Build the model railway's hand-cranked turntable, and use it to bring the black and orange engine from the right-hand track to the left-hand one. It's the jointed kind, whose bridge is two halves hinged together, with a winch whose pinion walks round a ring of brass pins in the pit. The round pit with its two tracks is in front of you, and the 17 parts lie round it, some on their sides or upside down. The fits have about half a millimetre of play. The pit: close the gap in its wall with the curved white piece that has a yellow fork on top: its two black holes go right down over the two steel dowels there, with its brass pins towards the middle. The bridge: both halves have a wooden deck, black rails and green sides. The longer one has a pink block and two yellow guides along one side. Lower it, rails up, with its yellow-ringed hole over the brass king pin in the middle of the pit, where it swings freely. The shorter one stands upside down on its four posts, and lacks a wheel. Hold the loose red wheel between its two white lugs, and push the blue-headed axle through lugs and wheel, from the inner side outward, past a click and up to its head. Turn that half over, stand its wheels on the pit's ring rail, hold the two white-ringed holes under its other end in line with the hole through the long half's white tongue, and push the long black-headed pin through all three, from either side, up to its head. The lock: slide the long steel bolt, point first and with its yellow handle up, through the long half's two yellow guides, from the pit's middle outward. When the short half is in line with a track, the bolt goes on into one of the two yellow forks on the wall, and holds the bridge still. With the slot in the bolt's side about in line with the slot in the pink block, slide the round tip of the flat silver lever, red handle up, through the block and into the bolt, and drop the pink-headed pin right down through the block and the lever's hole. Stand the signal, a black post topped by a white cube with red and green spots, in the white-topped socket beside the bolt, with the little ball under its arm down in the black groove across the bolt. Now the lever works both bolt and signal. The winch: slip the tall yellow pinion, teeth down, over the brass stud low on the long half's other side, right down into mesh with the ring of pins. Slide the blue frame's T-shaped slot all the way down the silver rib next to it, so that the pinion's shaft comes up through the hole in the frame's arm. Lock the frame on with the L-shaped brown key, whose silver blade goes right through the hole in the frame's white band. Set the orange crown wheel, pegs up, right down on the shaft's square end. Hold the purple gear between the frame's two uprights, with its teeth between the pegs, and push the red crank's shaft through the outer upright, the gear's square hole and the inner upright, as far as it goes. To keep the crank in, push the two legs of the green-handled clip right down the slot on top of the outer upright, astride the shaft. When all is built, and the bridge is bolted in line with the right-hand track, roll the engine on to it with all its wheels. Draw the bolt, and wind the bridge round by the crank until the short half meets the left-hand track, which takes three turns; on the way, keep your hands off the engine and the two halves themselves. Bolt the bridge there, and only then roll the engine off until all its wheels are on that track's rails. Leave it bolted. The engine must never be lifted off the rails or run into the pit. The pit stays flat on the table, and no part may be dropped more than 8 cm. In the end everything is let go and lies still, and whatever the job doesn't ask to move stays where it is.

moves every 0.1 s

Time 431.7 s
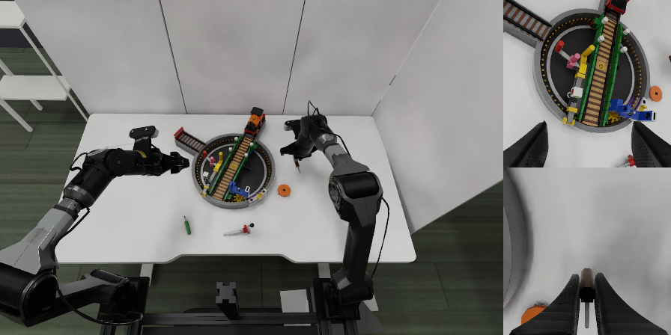C560 R541717389497599517599500516010 L451679357546577544588455486060

R461486498500514500491 L522522498488497490500
R469490498500510500491 L517518498490498492500
R468493497500511500491 L516517498491498493500
R466494496501512500491 L515517498491498494500
R461493496501515500491 L517518498490498494500
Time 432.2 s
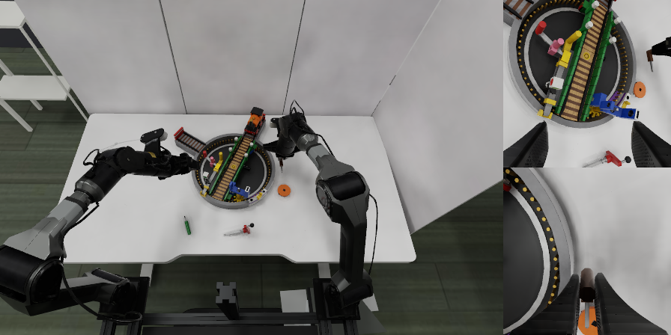C560 R526715388500598517600500500010 L457684357553576537584445493060

R469493496501511500491 L513516498492498495500
R468493495501511500491 L511514498493498496500
R466494495502513500491 L509513498493498496500
R462494495502516501491 L510514498493498496500
R470494495502512501491 L508512498494498497500
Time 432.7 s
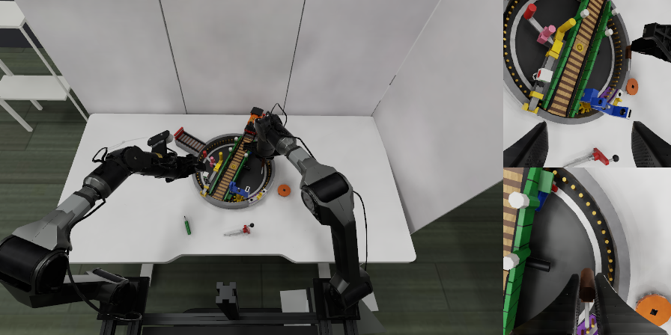C560 R510714386502598519598502483010 L461687357556576533581441499060

R469495494502512501491 L505510498495499498500
R469496494502512501491 L502508498496499499500
R469497495502514501491 L501508498497500499500
R475497495502511500491 L501507498
R480498494501509500491 L501508498
